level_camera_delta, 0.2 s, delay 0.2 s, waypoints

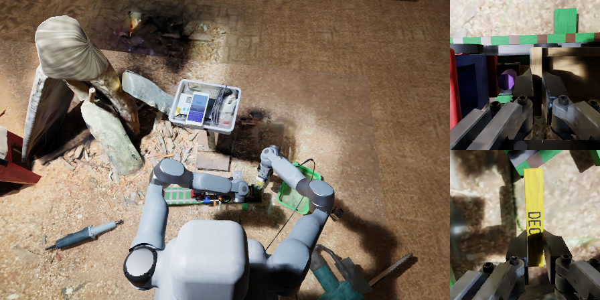R 231 1491 474, 1 100 -1, -87 1 49, 15. L 61 1446 377, 0 97 24, 100 0 0, 8. Camera 1568, 0 92 40, 100 0 0

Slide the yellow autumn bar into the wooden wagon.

R546477473500516500485 L500501500500500500492
